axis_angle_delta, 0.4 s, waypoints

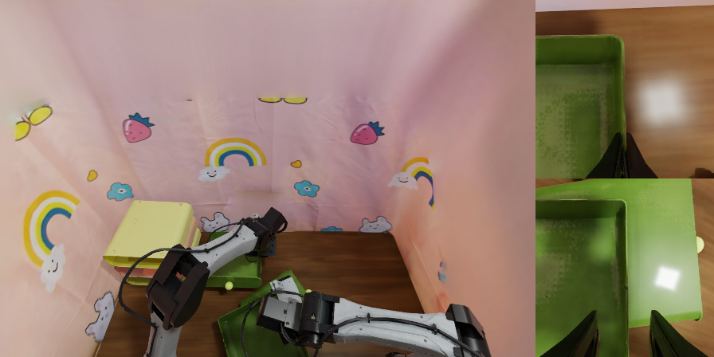R 128 -32 134, 35 6 -94, 40 -91 9, 37. L 366 49 57, 32 -4 -95, -4 -100 3, 3. Camera -71 47 878, 69 -2 -72, -1 -100 2

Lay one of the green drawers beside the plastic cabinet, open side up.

right position: 0.3 -0.1 -0.3; rotation: -0.76 -0.57 -0.32 1.6; gripper: 3.6
left position: 0.4 0.9 -1.0; rotation: 0.77 -0.19 0.61 2.6; gripper: 0.0
